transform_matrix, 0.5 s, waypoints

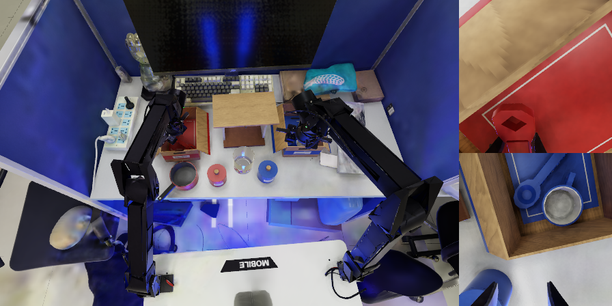R 396 -197 143, 24 -1 -97, -30 -95 -7, 35. L 501 242 55, 14 17 -97, 79 -61 0, 17. Camera 36 48 833, 44 -2 -90, -7 -100 -2
right matrix: 0.922 -0.304 0.239 0.396 -0.311 -0.950 -0.010 -0.197 0.230 -0.065 -0.971 0.143; gripper: 0.035
left matrix: 0.592 0.794 0.138 0.501 0.775 -0.608 0.174 0.242 0.222 0.004 -0.975 0.055; gripper: 0.017

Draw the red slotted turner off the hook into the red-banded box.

right matrix: 0.893 0.334 0.301 0.337 0.309 -0.942 0.130 -0.138 0.327 -0.023 -0.945 0.140; gripper: 0.036
left matrix: 0.601 0.790 0.123 0.499 0.774 -0.613 0.157 0.238 0.200 0.001 -0.980 0.049; gripper: 0.000
